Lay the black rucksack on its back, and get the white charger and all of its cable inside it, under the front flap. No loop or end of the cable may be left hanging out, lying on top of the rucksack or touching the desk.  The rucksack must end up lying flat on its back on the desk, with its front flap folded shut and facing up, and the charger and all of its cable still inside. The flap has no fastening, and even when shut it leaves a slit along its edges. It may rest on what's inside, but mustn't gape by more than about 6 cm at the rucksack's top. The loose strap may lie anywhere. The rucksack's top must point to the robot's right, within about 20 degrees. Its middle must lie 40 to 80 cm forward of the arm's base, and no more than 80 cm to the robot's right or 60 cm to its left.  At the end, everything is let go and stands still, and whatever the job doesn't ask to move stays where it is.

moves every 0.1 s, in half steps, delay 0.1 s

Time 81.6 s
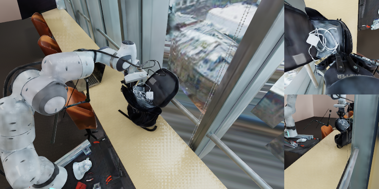C546 R477682437499600499408498460011e406591345

R501506504503504498490
R501506504503504498490
R501506502
R500506500
R499506498
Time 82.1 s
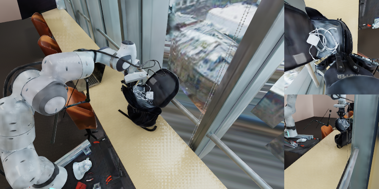C546 R477682438499600500408499462010e406591345

R499506496
R499506496
R499506496
R499506496
R499506496
R499506496
R498506494
R498506494
R498506494
R509476499
R520448503
R530418508500502500490
R537392510498504501490
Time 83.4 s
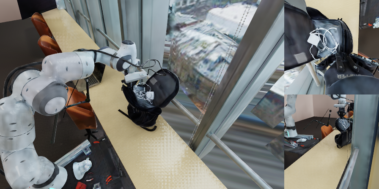C546 R479680439500600501407501462010e406591345

R535376507497516502490
R529370506495524504490
R514382509495534504490
R503392515497540502490
R485420523497546502490
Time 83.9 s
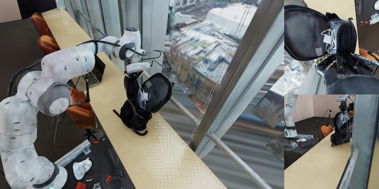C546 R485663440500600501403501476010e408594346

R471438531498548501490
R464448539500550500490
R460450537500550500490
R457450533500552500490
R457450529500552500490
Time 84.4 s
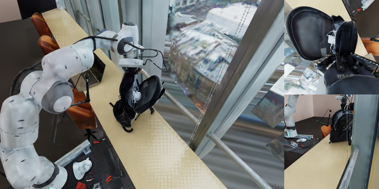C546 R480660445500600500400500509010e408595349

R455452530500552500490
R452454530501552502490
R451454531501552502490
R449454532502552503490
R449452532502552503490
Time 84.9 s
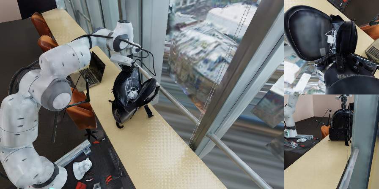C546 R474659450501600499410501543010e405596352

R449452532502552503490
R451452528502548503490
R456452525501542502490
R461452521501536502490
R471452514501522504490
